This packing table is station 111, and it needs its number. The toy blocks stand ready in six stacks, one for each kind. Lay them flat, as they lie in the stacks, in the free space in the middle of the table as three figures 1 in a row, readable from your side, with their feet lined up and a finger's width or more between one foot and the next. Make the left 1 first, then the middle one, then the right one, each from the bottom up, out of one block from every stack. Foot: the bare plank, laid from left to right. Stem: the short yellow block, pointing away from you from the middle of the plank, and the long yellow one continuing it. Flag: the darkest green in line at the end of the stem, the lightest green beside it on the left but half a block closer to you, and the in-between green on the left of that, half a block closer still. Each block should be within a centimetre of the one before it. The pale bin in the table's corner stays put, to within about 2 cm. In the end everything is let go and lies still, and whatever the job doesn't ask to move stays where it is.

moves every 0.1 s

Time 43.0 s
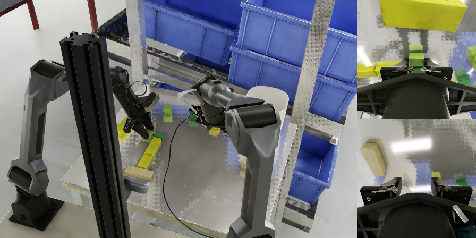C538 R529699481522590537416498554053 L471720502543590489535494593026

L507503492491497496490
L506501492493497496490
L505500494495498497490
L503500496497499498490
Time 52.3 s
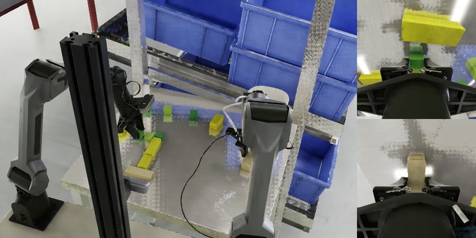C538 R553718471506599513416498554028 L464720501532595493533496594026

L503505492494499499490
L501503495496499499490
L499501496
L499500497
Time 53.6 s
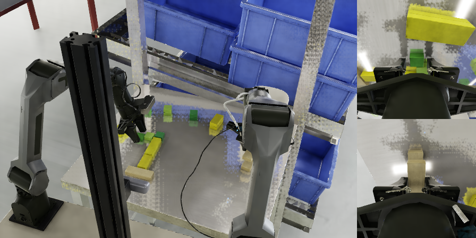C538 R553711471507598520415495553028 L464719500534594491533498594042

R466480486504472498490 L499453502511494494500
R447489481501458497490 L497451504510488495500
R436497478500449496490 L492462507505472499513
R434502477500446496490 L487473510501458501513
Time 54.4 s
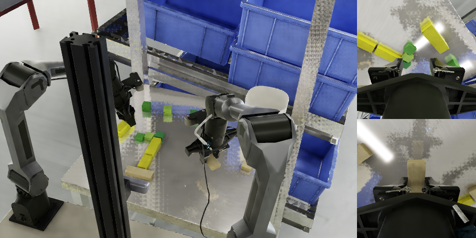C538 R517707458490598519414501449028 L457702501527595518457495590054

R432506478504443498490 L488491518504446492500
R432506477505444498490 L489490519505447489500
R447513482502456498490 L492490518506459490500
R461519486499469498490 L496491517507471491500
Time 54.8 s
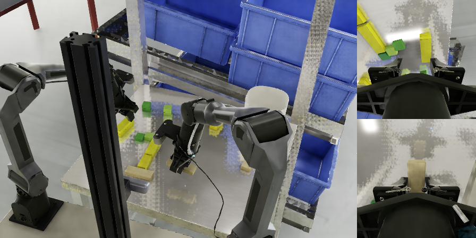C538 R498708451483598513457505410028 L452701504519594529415500553054

R478526493495484498490 L501492514507486495500
R486529498494493497490 L504492513508495497500
R491529500493498497490 L506492512508500498500
R493527499494500498490 L506492511508502499500
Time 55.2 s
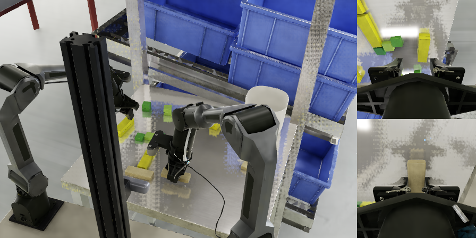C538 R495716450486599505466500406028 L451701504518593532410502544054

R495521499496500499490 L506493511507502499500
R495517499 L505493511507503499500
R496512499 L504494510506502499500
R497508499 L503495507504501499500
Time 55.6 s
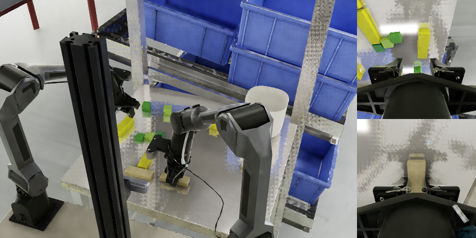C538 R494720451487599504466499406028 L452700506519592536411501545054

R498507497 L502497504
R498506497 L502498502
R498506497 L502498501
R498506497 L501498501
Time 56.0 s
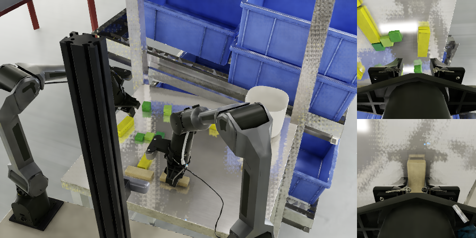C538 R494720451487599504466499406028 L452700507519591537411500546054

R498505497
R499503497
R499502498
hold
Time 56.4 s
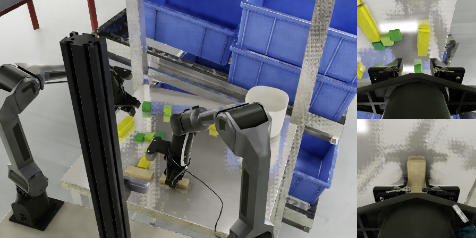C538 R494721450486599503466498406028 L452700507519591537411500546054

hold
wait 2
R500499499500500500514
R500498499500500500514
R500483500504500502510
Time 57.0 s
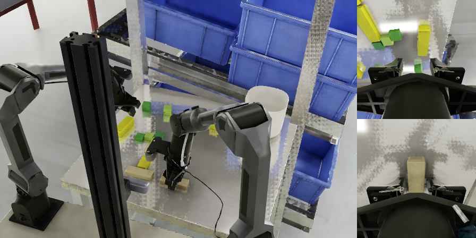C538 R493721450486599503466498406040 L452700507519591537411500546054

R500468501509500505500
R504459509511506506500
R508458518510513506500
R521468540505530503513
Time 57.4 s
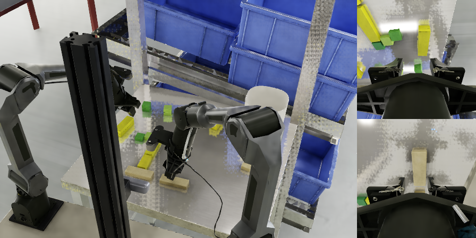C538 R494710453481597513459504409044 L452700507519591537411500546054

R533476560502544502513
R542485573500553500506
R544494575499555500500
R544497575500555500500
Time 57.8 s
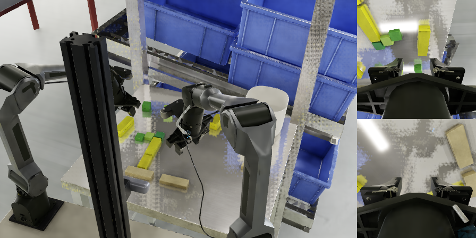C538 R505707475491597520417504445053 L452700507519591537411500546054

R545496575503555500500
R546493575507555501500
R547490575510555502500
R548486575514554503500
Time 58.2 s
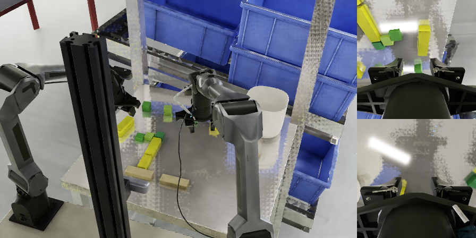C538 R518710499504597525400504503053 L452700507519591537411500546054

R549482576517554504500
R542479559516543503500
R534477543514531501500
R523476523511517499500
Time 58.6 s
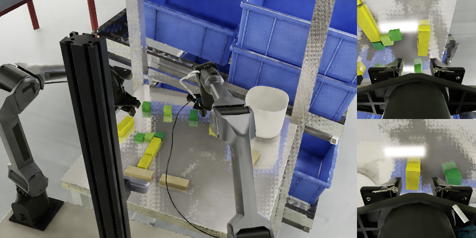C538 R527713515514594531410499544053 L452700507519591537411500546054

R516474513509508498500
R514473508507504498500
R513472508507502497500
R513473507507502497500
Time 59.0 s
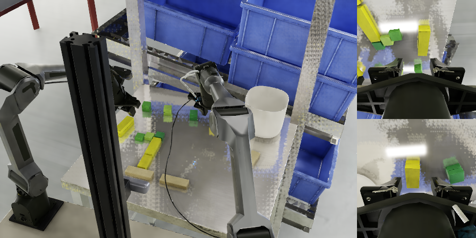C538 R528713516515594531413498549053 L452700507519591537411500546054

R513473507507502497500
R511475506506502498500
R508480505505501499500
R505488502503501499500
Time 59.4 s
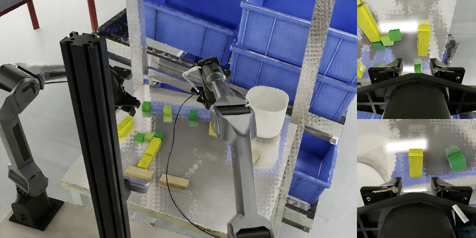C538 R531707518518592536414497551053 L452700507519591537411500546054

R501496501
hold
R499502500
R498502500
R498502500
R498502500
R498502500
R498502500
R499501500
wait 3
R499514500
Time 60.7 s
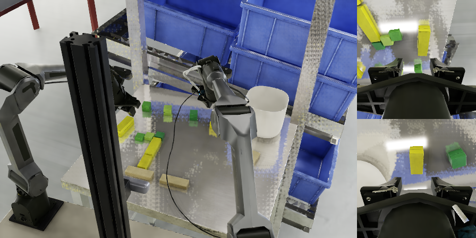C538 R531706518518591536414497551053 L452700507519591537411500546054

R499526501
R499533501499499500500
R499533502
R500522501
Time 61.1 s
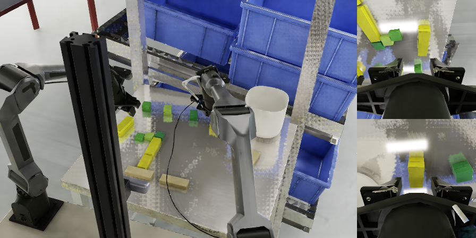C538 R531716518518592535414498550053 L452700507519591537411500546054

R501511501
R502503501
R502500501
R502500501
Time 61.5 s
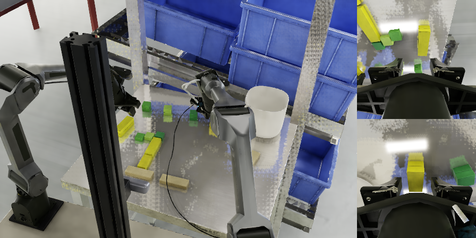C538 R530718518518592535413498550053 L452700507519591537411500546054

R502500501
R502499500
R502499500
R502500500499501500462
R502499500499500500462
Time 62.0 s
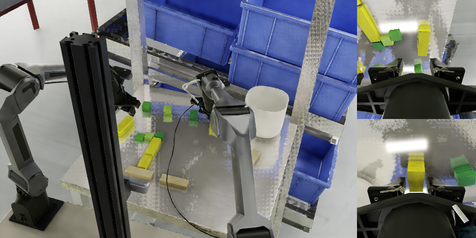C538 R531718518518592535414498550039 L452700507519591537411500546054

R501499500499500500476
R500500499499500500489
R499501499499500500489
R499501499499500500489
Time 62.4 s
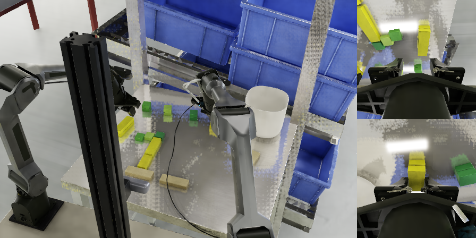C538 R531717518518592535414498551026 L452700507519591537411500546054

hold
hold
hold
R499487500502500501490
R499475501505500501490
